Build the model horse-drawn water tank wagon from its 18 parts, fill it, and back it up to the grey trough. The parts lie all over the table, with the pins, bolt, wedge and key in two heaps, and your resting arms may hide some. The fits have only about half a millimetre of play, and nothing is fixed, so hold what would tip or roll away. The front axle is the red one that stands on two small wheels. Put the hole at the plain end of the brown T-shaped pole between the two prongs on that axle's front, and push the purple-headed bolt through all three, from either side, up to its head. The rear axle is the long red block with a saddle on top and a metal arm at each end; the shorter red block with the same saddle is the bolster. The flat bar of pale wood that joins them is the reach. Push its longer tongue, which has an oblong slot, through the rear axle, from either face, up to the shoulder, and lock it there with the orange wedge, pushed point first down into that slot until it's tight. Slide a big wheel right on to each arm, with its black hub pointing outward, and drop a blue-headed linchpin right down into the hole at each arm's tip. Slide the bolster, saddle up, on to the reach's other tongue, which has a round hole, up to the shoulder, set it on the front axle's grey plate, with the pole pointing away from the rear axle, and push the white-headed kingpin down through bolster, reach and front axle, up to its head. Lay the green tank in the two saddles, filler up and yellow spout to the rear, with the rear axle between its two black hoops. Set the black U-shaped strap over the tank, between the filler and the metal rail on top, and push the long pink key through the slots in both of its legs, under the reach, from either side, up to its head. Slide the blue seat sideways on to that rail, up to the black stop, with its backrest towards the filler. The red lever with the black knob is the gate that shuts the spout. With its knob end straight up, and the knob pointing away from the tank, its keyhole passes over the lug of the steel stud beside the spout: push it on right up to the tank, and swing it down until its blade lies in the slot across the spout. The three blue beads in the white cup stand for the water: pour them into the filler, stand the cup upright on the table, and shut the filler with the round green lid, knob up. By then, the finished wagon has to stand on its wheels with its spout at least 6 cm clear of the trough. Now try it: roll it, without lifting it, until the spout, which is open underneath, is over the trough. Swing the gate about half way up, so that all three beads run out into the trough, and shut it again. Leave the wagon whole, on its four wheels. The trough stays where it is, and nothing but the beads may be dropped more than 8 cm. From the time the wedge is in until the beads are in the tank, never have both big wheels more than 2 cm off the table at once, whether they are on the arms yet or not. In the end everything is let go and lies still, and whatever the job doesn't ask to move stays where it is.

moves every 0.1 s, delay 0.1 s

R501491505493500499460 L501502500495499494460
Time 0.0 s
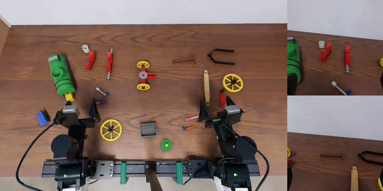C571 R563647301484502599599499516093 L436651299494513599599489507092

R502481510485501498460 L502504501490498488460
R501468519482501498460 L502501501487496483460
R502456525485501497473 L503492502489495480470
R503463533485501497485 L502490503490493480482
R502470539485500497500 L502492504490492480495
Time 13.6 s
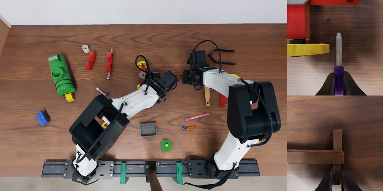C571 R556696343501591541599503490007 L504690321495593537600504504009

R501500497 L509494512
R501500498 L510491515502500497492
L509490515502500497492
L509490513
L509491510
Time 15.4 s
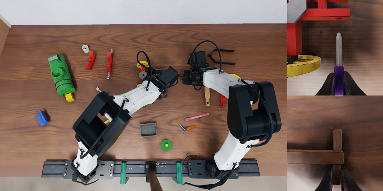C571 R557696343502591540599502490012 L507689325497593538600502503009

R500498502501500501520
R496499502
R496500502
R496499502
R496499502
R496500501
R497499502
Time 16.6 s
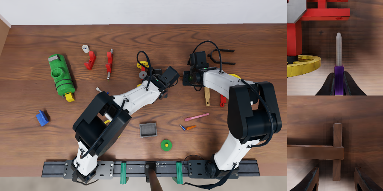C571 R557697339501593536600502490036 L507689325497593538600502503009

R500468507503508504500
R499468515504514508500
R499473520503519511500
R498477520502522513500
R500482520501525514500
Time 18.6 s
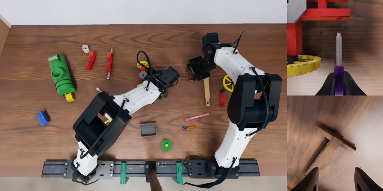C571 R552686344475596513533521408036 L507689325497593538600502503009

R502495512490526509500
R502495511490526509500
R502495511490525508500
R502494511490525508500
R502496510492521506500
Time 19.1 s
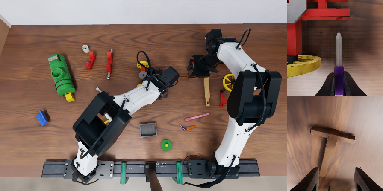C571 R551684345467594507503508400036 L507689325497593538600502503009

R502496509493517505500
R502498508496511503500
R503499509498507501500
R504499508499505500500
R504500508500504499500
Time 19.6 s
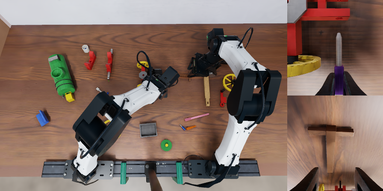C571 R551684346464593505491502400036 L507689325497593538600502503009

R504500507500503499500
R504500505
R503500504
R502500502
hold
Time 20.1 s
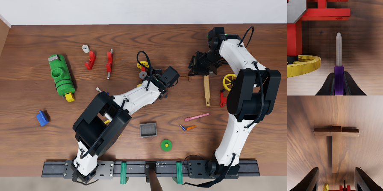C571 R551683348464593507488502401036 L507689325497593538600502503009

hold
hold
R499510499500500499494
R496517499500500499494
R495520497
R495524493
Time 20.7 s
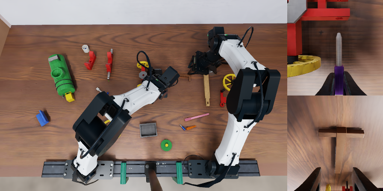C571 R551685349464593508487504401031 L507689325497593538600502503009

R495523492
R495521492
R495516492
R494515493
R493515494
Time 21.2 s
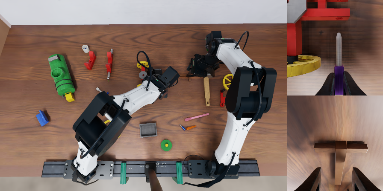C571 R551690349464593508486503401031 L507689325497593538600502503009

R493515494
R493515493
R494515493
R494513493
R494512493
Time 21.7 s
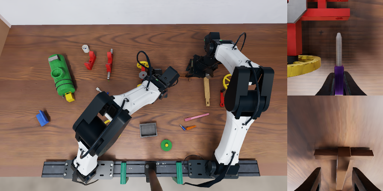C571 R551692350464593508486503401031 L507689325497593538600502503009

R495510493
R495509493
R495508493
R495508493
R496506494
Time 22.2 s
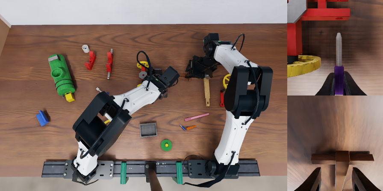C571 R550694349464593507487502401031 L507689325497593538600502503009

R498504497
R499502499
hold
hold
hold
R500500500500499500470
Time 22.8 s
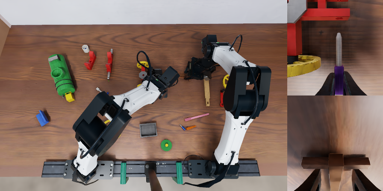C571 R549695348464593506488501401031 L507689325497593538600502503009

R500500500500500500470
R500500500500500500490
R500500500500500500490
R500500500500500500490
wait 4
R498488500501499500490
R496477500
R488464501505498499490
R480452504510496499490
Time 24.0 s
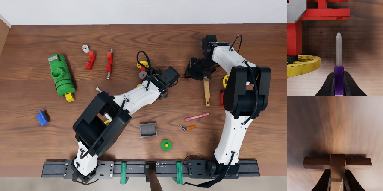C571 R548695346464593503488499401011 L507689325497593538600502503009

R472445507516495499490
R468443505518495500490
R469456501517495500490
R472467498514496500490
R483476497510498500490
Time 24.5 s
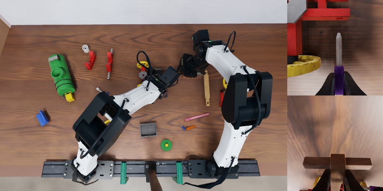C571 R535683346464592515498516401011 L507689325497593538600502503009

R488479498509499501490
R490480500509499501490
R490480501509499501490
R491480501508499501490
R496480502507500501490
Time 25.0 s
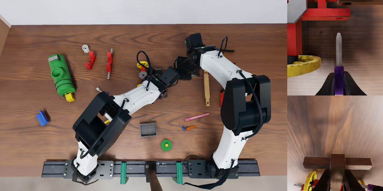C571 R530684344464591519501521402011 L507689325497593538600502503009

R498481503506501501490
R499481505506501501490
R499481505506500501490
R499482504506500502490
R500484504505500502490
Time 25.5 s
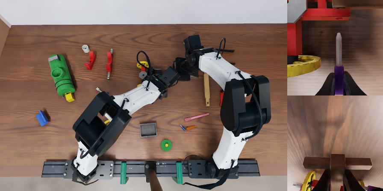C571 R530685344464591520501522402011 L507689325497593538600502503009

R500485503505500501490
R500486505505500501490
R500487504505500501490
R500488504505500501490
R500489503504500501490
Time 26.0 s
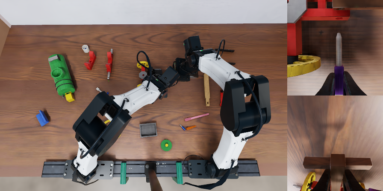C571 R530686344464591521501523403011 L507689325497593538600502503009

R499489503504500501490
R500489503504500501490
R500490503503500501490
R500490502
R500490502503500501490
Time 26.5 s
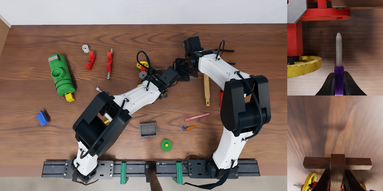C571 R530686344464591522501524403011 L507689325497593538600502503009

R500490502
R500490502
R500490502
R501490502
R500490502
R501491502
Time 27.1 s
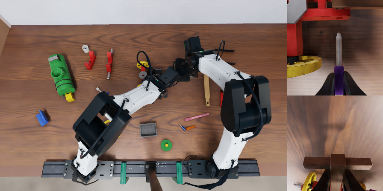C571 R530685344464590523500525403011 L507689325497593538600502503009

R501494502
R501498501
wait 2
R501503502
R502506503500498501490
R502507504
R502509504
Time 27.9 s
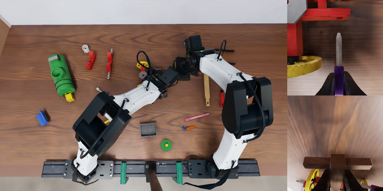C571 R530683345463590525501527404011 L507689325497593538600502503009

R501509503
R500509502
R500509501
R500509501
R500509501
R500507501
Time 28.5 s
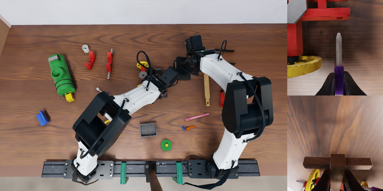C571 R530685345463590524502527404011 L507689325497593538600502503009

R499503502
R499499502
R499498503
R499498503
R499499503
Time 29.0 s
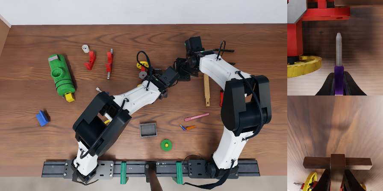C571 R530686345462590523502526403011 L506689325497593538600502503009

R500501501
R500503500
R500504499
R500505498498500500490
R501505496496500500490
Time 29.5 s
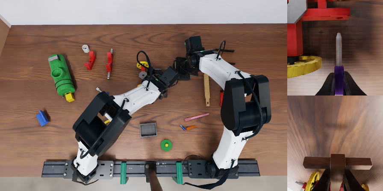C571 R530686346462589524502527404011 L506689325497593538600502503009

R501504496494500500490
R501502496493500499490
R500501498492500499490
R500501498491500499490
R500501499490500500490
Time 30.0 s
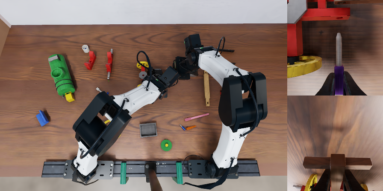C571 R530687346463591516502518402011 L506689325497593538600502503009

R500502498490500500490
R500502498491500500490
R500502498491500500490
R500503498492500500490
R501504498494500500490
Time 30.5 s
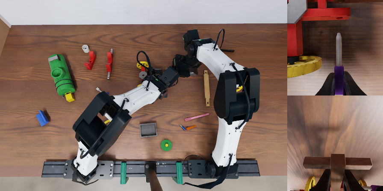C571 R530687347462592506502507400011 L506689325497593538600502503009

R501506497496500499490
R501507496497500499490
R501508496497500499490
R502509495497500498490
R502510495497500498490
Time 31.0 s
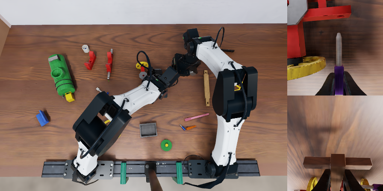C571 R529687347461592504502505400011 L506689325497593538600502503009

R502510495497500498490
R502510494497500498490
R502510494497500497490
R502510493497500497490
R502509493497500497490
R502509493497500497490
R502509494497500497490
R503509494497500498490
R503508494497500498490
R503508495497500498490
R502508495498500498490
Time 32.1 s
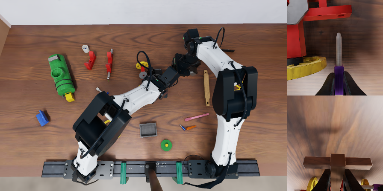C571 R530687347461592504502505400012 L506689325497593538600502503009

R502507496
R502507495498500498490
R501506495
hold
R497492503
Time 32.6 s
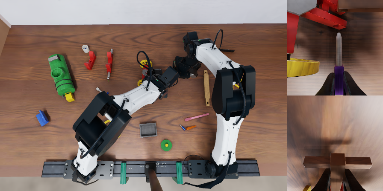C571 R531691345463593500501501400012 L506689325497593538600502503009

R497492503
R497492503
R498493503
R498493503
R498493503
R498493503
R498493503
R499493503
R499493503
R499493503
R499493503
R499494503
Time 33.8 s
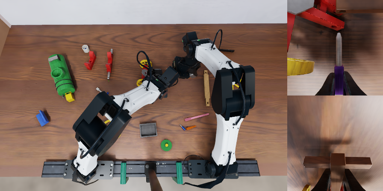C571 R530691345463593500502501400012 L506689325497593538600502503009

R500494503
R500494503
R500495502
R500497503
R501498502
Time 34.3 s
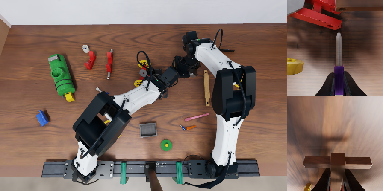C571 R530690346463593501502502400012 L506689325497593538600502503009

hold
hold
hold
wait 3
R500498500
R500496500
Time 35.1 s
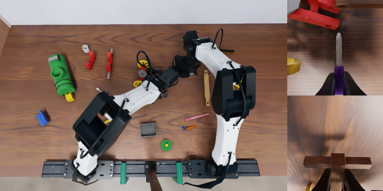C571 R530689346463593502502503400011 L506689325497593538600502503009

R500494500
R500494499
R500492498
R500491498
R500489498
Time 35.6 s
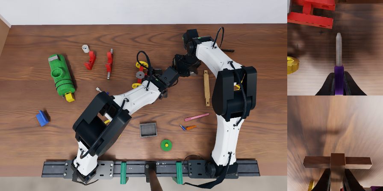C571 R530687346463593502502503400011 L506689325497593538600502503009

R500489499
R500490500
R500492500
R500495499
R500497499
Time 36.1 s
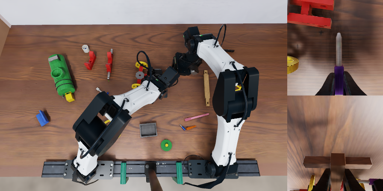C571 R530684346463593502502503400011 L506689325497593538600502503009

R500498499
R500498499
hold
hold
hold
hold
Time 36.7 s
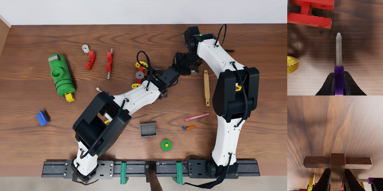C571 R530683346463593502502503400011 L506689325497593538600502503009

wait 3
R498501498501501499490 L496500499500503500492
R497501497503502499490 L492500499500505501492
R498502494503503499490 L487501498500507501492
R498507491502504498490 L486499496500509501492
R497511489501504498490 L488494496500510500492
R496513488500504498490 L491489497501510498492
